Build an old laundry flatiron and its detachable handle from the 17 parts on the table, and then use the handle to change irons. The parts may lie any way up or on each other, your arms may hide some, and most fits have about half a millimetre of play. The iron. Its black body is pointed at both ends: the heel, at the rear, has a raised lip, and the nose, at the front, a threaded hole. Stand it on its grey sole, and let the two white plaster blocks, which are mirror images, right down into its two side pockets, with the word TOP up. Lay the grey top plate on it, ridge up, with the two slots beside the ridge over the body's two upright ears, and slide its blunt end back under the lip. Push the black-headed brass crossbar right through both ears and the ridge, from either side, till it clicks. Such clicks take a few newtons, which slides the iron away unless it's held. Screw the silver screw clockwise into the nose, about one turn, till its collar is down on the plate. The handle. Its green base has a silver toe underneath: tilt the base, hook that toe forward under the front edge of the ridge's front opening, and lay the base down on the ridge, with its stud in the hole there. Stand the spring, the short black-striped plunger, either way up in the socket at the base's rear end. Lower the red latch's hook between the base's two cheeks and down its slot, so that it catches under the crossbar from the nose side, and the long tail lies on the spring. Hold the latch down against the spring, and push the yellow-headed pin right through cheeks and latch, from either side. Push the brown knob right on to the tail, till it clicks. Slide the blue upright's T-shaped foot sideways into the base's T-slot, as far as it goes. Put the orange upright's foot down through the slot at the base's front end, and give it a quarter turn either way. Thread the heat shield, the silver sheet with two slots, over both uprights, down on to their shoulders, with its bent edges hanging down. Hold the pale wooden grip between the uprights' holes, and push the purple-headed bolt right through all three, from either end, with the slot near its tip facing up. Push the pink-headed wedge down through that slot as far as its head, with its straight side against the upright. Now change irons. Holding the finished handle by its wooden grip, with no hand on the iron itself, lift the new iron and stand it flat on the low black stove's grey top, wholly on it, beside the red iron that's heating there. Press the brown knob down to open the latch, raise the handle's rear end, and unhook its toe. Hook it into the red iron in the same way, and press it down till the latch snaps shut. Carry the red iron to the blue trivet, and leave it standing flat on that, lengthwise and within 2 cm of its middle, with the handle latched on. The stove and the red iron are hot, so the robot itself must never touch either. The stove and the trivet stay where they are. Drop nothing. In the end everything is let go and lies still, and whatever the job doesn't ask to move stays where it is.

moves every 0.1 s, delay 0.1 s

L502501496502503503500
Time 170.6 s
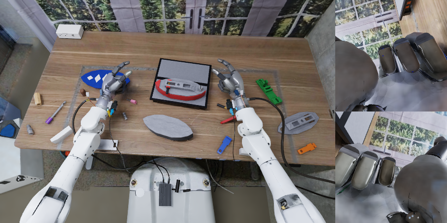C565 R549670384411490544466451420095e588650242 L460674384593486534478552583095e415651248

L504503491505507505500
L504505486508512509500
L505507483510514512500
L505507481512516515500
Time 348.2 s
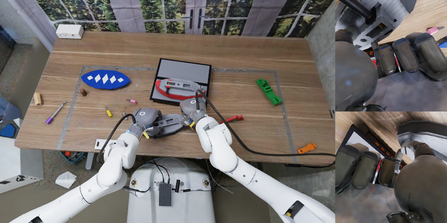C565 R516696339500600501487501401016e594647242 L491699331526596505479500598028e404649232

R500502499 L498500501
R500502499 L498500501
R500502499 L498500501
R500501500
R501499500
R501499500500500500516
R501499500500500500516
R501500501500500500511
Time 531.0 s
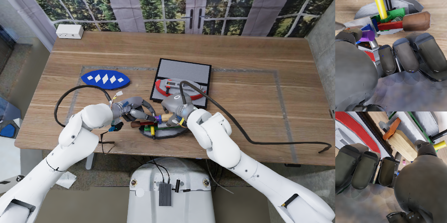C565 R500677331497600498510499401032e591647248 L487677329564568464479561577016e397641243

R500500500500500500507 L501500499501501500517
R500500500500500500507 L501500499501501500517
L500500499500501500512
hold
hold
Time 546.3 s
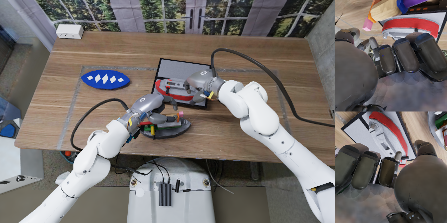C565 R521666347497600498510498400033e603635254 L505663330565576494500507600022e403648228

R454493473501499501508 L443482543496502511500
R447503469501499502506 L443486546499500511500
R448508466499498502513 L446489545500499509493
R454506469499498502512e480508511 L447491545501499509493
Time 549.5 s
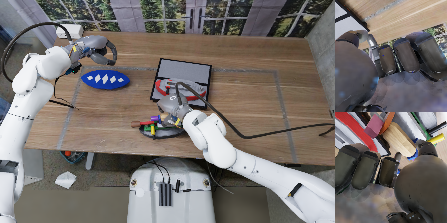C565 R495677331494600500511500401036e595641256 L448656384535594502492500600000e394627262

R500502499500500500465
R500502499500500499479
R501502499500500499479
R500502499499500500479
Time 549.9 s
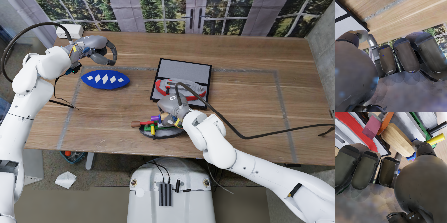C565 R495677331494600500511501401025e595641256 L448656384535594502492500600000e394627262

R500502499
hold
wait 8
R501494500
R501487500
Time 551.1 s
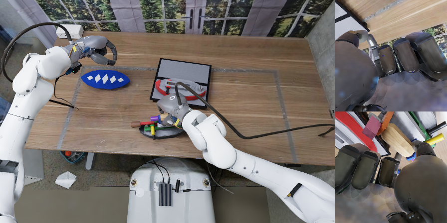C565 R495677330494600499511500401025e595641256 L448656384535594502492500600000e394627262

R500481501
R498476503
R497478506503500502490
R496481507504500502490
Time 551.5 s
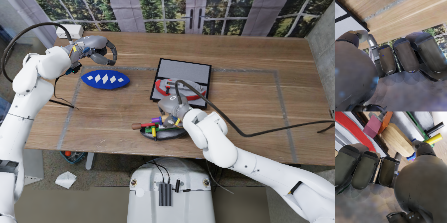C565 R496675328496600496511496401025e595640257 L448656384535594502492500600000e394627262

R497486507504500502490
R497487506504500502490
R497488505503500501490
R497489505503500501490
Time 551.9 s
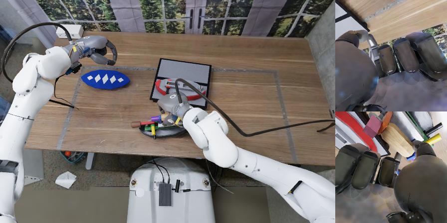C565 R496673329496600497511497401025e595640258 L448656384535594502492500600000e394627262

R497491504
R498494503
R500496502
R500497502
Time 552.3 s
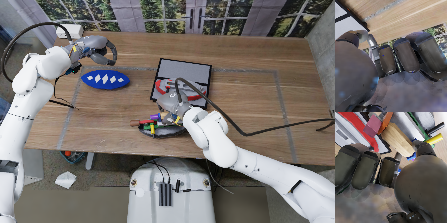C565 R495671330495600499511499401025e595640258 L448656384535594502492500600000e394627262

hold
hold
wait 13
R501492501
R501483502
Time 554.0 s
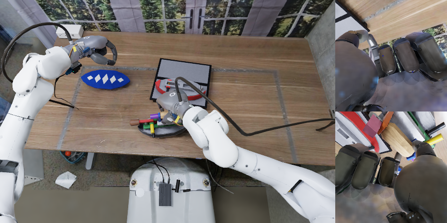C565 R495670330495600499511500401025e594640259 L448656384535594502492500600000e394627262

R501469504
R502462504
R502456506e504478525
R502455507e505473529
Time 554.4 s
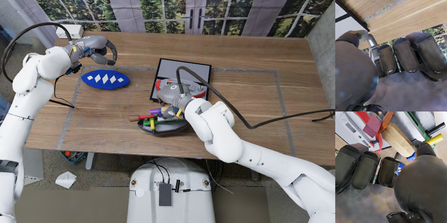C565 R496659331495600498510499401025e594636264 L448656384535594502492500600000e394627262

R505457512
R506460515
R509465526501503500490e504469524
R511470535501505500490e505466523
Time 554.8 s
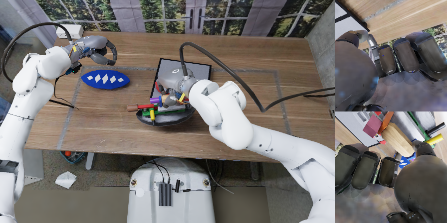C565 R497643335494600498511499401025e595627274 L448656384535594502492500600000e394627262

R515481542501506499490
R515490544501506499490
R514497545501506500490e502481511
R514499545500506500490e502480511
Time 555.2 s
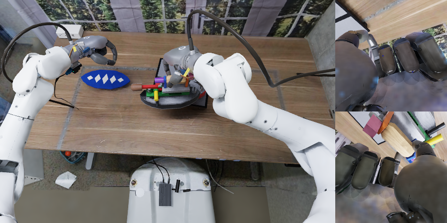C565 R502637350494600499504500400025e595618281 L448656384535594502492500600000e394627262

R517500545500506499490
R516501545500506499490
R513501544500506499490
R514500545500506500490e492486513
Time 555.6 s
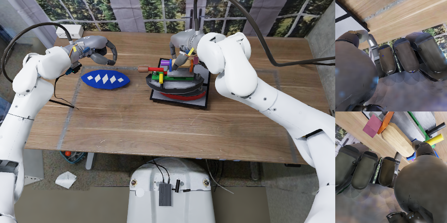C565 R507637368494600500496500400025e594613285 L448656384535594502492500600000e394627262

R514501544500506500490e492485512
R516501544500507499490
R514501543499506499490 L508500507
R514502544499506500490 L516500513
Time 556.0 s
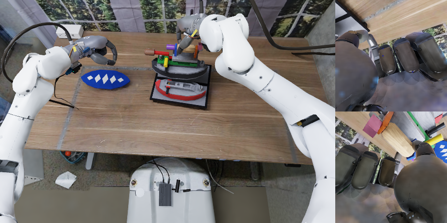C565 R512637385494600501488500401025e590608290 L448656385534594502492500600000e394627263

R514507542500506500490 L527499521
R514513538500505500490 L533499527
R510522525499503499490 L538498530
R508527516499503499490 L539497532501500500500
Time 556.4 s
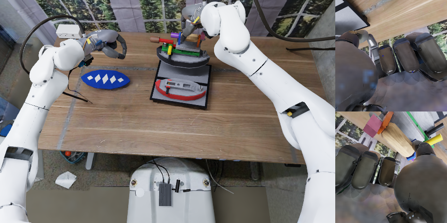C565 R516640401494600502481500402025e583607294 L459656393534594502492501600000e402627272

R504531507 L538497532
R502535501 L538498530
R502537499 L532500523
R502536499 L528501518
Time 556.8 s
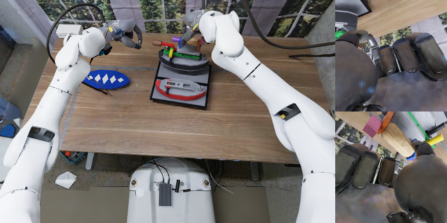C565 R517650404494600502479501402025e581610293 L474655405534594503492500600000e414624283

R502532499 L525504513
R502528498 L525505509
R502517499 L522506506
R502508499 L519505505
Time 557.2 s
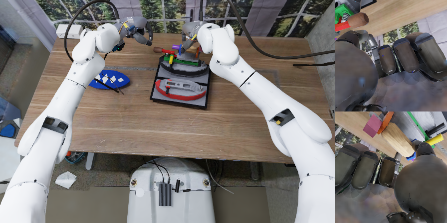C565 R517660404495600501479500402025e580614292 L484657410534594503492500600000e422622289

R501503500 L511503503
R501502500 L503501501
R501502500
R502502500
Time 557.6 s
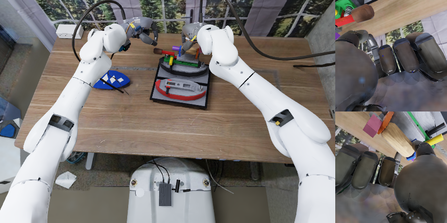C565 R517661404495600501479500402025e580614292 L488658411534594503492500600000e425621290

R502502499
R501502499
hold
hold
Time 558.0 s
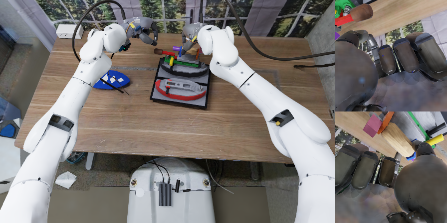C565 R517662404495600501479500402025e580614292 L488658411534594503492500600000e425621290

hold
hold
hold
hold
hold
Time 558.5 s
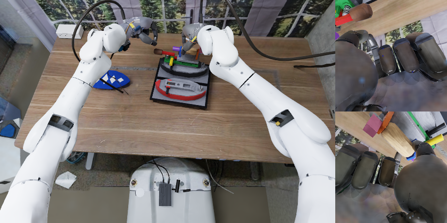C565 R517662404495600501479500402025e580615292 L488658411534594503492500600000e425621290

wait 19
R501502500 L500504500
R502504499 L500507500
R501505499 L500511499
R500504500 L501511499
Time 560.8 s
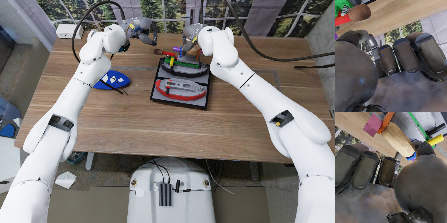C565 R518663403495600501479500402025e580615291 L487659411534594504492499600000e425622290

R499503501499499500490 L502511499
R498504502 L503511499500500500500
R498503503498500499490 L503511499
R499502503 L503512498
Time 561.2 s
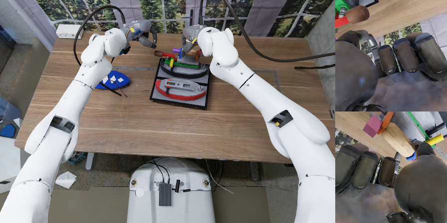C565 R517664404495600500480499402025e579615292 L487663411534594504491499600000e425622289

R499503503498500499490 L502508498
R499504503497500498490 L503504498
R499503501 L503501499
R500503499 L503500499
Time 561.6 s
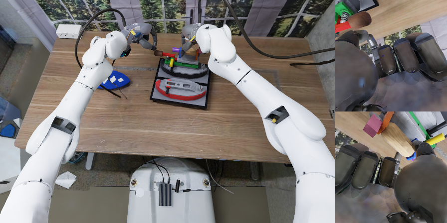C565 R517664405496600498480497402025e577613293 L487665411534594504491499600000e425623289

R500503499 L503500499
R500503499 L503501499
R500503498 L502500500
R500503498
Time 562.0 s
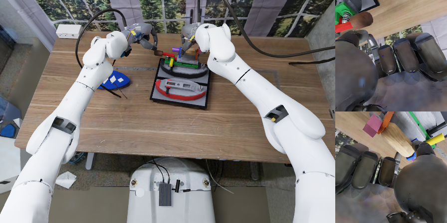C565 R517664405497600497480497402025e576613294 L488665411534594504491499600000e426623289

R500503499
R500503499
R501502499
R501502499
R501502499
R501502499
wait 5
L500506499
L501511499
L500514499
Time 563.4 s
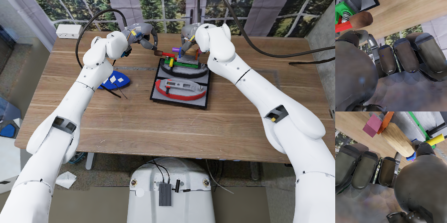C565 R517665405497600497480496402025e576613294 L488666411534594504492499600000e426623289

L500514499500501500500
L498512500
L497511500
L497509500
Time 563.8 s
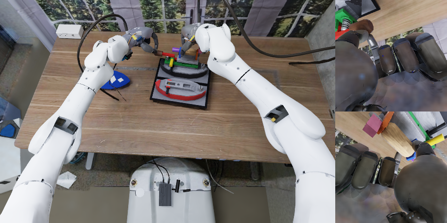C565 R517665405497600497480496402025e576613294 L488670411535594504492499600000e427624289

L498508500
L498509500
L498509500
R500500500500500502490 L498509500
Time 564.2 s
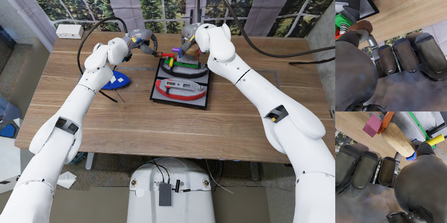C565 R517665405497600497480496402025e577613294 L487673411535594504492499600000e427624289

R500498500501500504490 L498509500
R501497500501500504490 L499506499
R501496500501500504490 L499503499
R500496501501500503490
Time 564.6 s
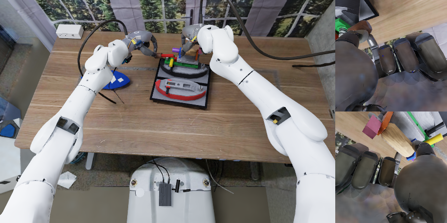C565 R517665405493600497480496402025e578614293 L487675411535594504492499600000e428624289

R500495502501500503490 L499502500
R500495502 L499501500
R501495502 L500500499
R501495502502501502490 L500498499
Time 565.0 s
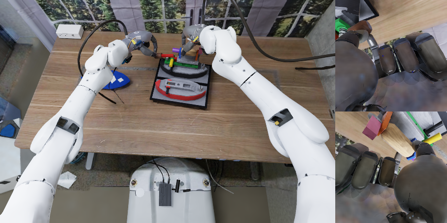C565 R517665404490599497481495402025e579615292 L487675411535594504492499600000e428624289

R502494502502501503490 L500497499
R503494502501500504490 L499497500
R503494502501500504490 L500496500
R504493503502501504490 L500495499
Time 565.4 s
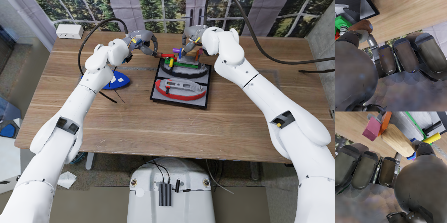C565 R517665404486599498481495402025e581616291 L487674411535594504493499600000e428624289

R504492503502501504490 L500493500
R504492503502500505490 L500494499
R505492503503500505490 L500493500
R504492504502501503490 L499495500
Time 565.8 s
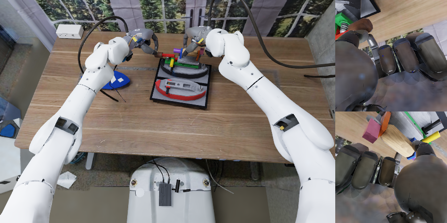C565 R518664404481598499481495402025e583617289 L488672411534594504493499600000e427624289

R502492504 L498498501
R501492504 L498500501
R501492504 L498500500
R501492504
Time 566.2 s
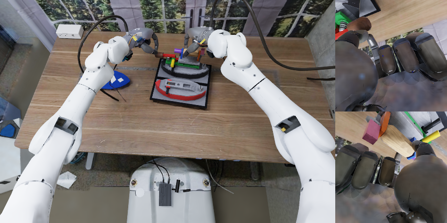C565 R519664403480598499481495402025e584618288 L488671411534594504493499600000e427624289

R500492504
R500493503
R499494503
R499494502
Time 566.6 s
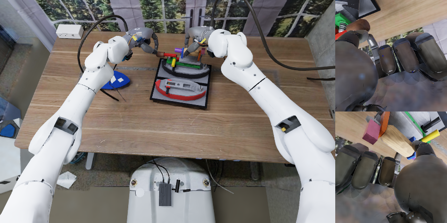C565 R520664404479598499480495402025e584618288 L488671411535594504493499600000e427624289

R499495502
R499497501
R499498501
hold
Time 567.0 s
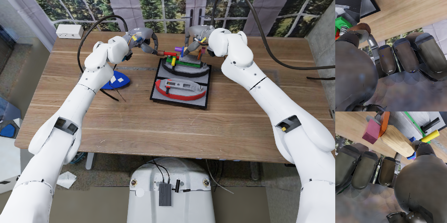C565 R520663404479598500480496402025e584618288 L488671411535594504492499600000e427624289

hold
hold
hold
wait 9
R499501500500500497490 L502501502
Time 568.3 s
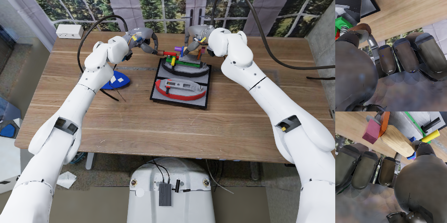C565 R519663404479598500480496402025e584617288 L488671411535594504492499600000e427624289

R498503500499500495490 L504502503500501501500
R496505499498500494490 L506502504
R496506499498500494490 L507501504
R497506500498500493490 L504501502
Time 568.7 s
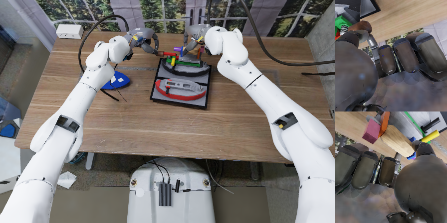C565 R518663405485599499480496402025e582616290 L488672412534594503493499600000e428623290

R498506500498500493490 L503500501
R498507499498500493490 L502499501
R498508499498500493490 L502498501
R499507498498500496490 L502498501
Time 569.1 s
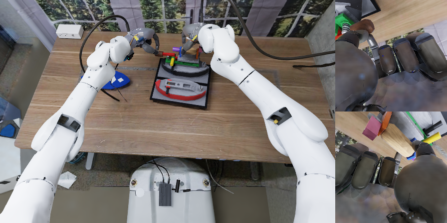C565 R517664405494600498480497402025e578614293 L489673412534594503493499600000e429622291

R500505498 L502499500
R502505498 L502499500
R502505498
R501505498
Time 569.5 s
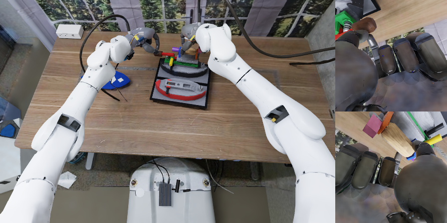C565 R517664405496600497480497402025e577613294 L489672412534594503493499600000e429622291

R501505498
R501504497
R501504498
R501504498
R501503498
R501503499
R501503499
R501503499
R501502499
R501502499
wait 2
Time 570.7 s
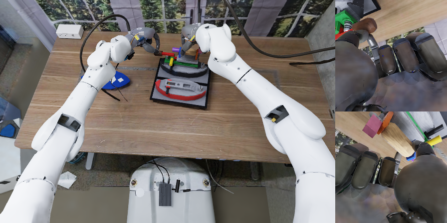C565 R517665405497600497480496402025e577613294 L489672412534594504493499600000e429622291

hold
L497496500
L494491500
L493496501
L493503502
L495507501
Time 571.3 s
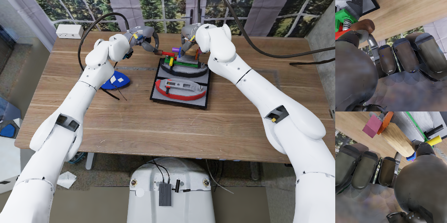C565 R517665405496600497480496402025e577613294 L488671412534594504493499600000e428622291

L496508500
L497508500
L498509500
R500499500500500501490 L498509500
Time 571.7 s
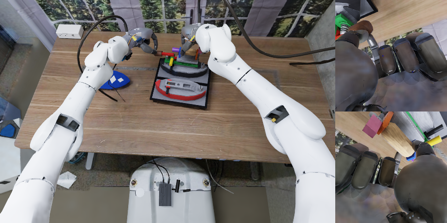C565 R517665405496600497480496402025e577613293 L487673413534594504493498600000e429622291

R500498500501500503490 L498509500
R500497500501500504490 L498505500
R500496500501500504490 L499503500
R500495500501500503490
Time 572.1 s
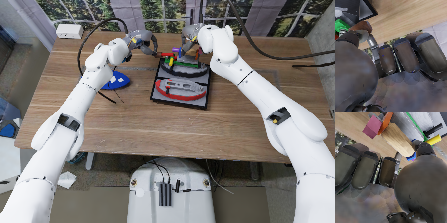C565 R517665405493600498480496402025e578614293 L486676413534594504493499600000e429622291

R500495501501500503490
R500495501 L499500499
R500495502 L500499499
R500495502501500502490 L499498499
